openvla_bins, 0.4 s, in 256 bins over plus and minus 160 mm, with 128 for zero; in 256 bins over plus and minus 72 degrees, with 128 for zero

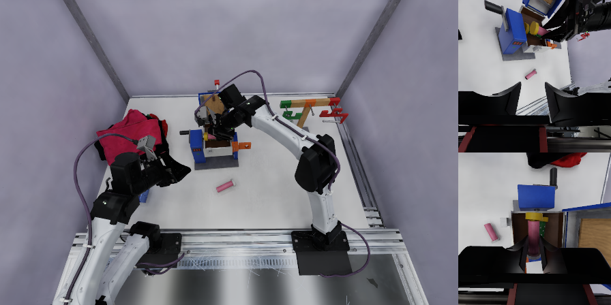R -44 -66 839, -63 30 71, -5 -94 34, 23. L -161 59 715, 51 -39 76, 76 -20 -62, 55. Camera 860, -2 -51 -86

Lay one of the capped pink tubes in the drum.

128 128 129 128 128 128 1 128 128 128 128 128 128 165
